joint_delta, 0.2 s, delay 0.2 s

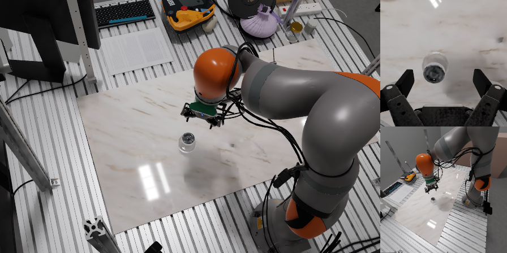R joints 23 20 1 -102 -2 57 63, 441 192 150, 2 0 -100, -59 -81 -1, 89. Camera -64 549 1348, 38 -24 -90, -33 -94 11

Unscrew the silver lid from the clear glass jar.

R558539498488498458623500
